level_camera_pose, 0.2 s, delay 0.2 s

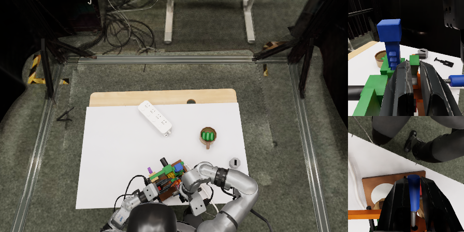R 33 992 66, -12 95 -29, -86 -25 -45, 13. L -18 968 129, 85 9 51, 51 5 -86, 10. Camera 1196, -1 92 38, 100 1 0
R508748267488595471414475455013 L496742282585509551551505414010

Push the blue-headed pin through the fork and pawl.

R507748268489595471413476456000 L495742283585509551551505414000
